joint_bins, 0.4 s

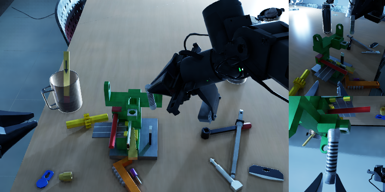R joints 21 101 94 -39 -34 140, 402 -41 225, 31 72 -62, -95 31 -11, 13. L joints 7 74 34 23 64 19, 327 193 195, 54 -83 -11, -84 -54 -4, 21. Camera -58 -41 600, 75 3 -65, 5 -100 0

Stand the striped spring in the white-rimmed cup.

135 129 113 162 127 157 0 128 128 128 128 128 128 60
